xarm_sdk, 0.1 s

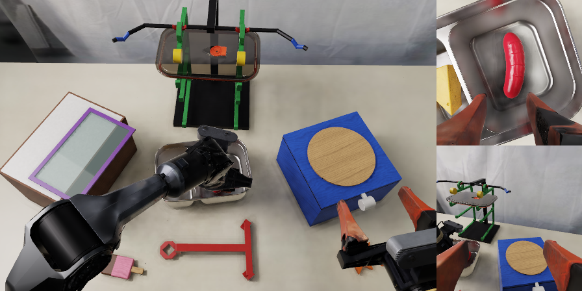R 188 -250 328, 97 20 -17, 20 -98 3, 89. L 345 -12 71, 28 -3 -96, -21 -98 -3, 45. Camera -20 -20 849, 50 0 -86, 1 -100 0
right.set_servo_cartesian([188.5, -250.3, 327.5, 168.7, -80.3, 23.0])
right.set_gripper_position(728)
left.set_servo_cartesian([344.6, -12.1, 70.9, -178.0, -16.1, -12.8])
left.set_gripper_position(365)

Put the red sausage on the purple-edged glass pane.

right.set_servo_cartesian([188.4, -250.1, 327.6, 169.2, -80.3, 22.5])
right.set_gripper_position(738)
left.set_servo_cartesian([358.6, -25.4, 81.3, -180.3, -19.6, -12.0])
left.set_gripper_position(373)
